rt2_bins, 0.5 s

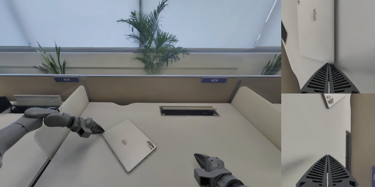R 390 -275 64, 81 4 -59, 59 0 81, 0. L 590 296 17, 39 -49 -78, -50 59 -63, 0. Base. Camera 48 24 670, 85 1 -53, 1 -100 0

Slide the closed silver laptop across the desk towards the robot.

0 123 130 125 128 129 129 255 101 119 128 124 125 148 255 128 128 128
